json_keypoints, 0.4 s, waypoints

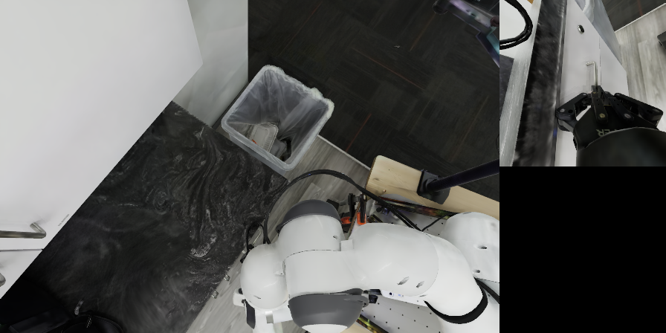R 409 128 -125, 45 -63 -63, -73 15 -67, 10. Camera 426 112 998, 10 -24 -97, -92 -40 1
{"arm": {"points": [354.7, 204.0, -49.4, 419.4, 125.6, -114.9, 397.8, 130.0, -134.8]}}

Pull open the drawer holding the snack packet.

{"arm": {"points": [315.3, 214.8, -45.6, 370.0, 134.9, -117.2, 354.2, 138.2, -129.9]}}
